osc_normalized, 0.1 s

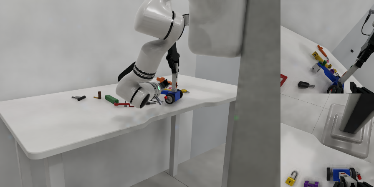R 238 -43 143, -20 -6 -98, -30 95 0, 18. L 209 60 86, 49 -86 -16, -60 -46 65, 23. Camera -465 763 318, 73 -63 -26, -65 -76 0

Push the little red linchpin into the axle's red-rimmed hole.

[0.001, 0.002, -0.005, 0.000, 0.000, 0.000, 1.00, 0.000, 0.000, 0.000, 0.000, 0.000, 0.000, 0.23]
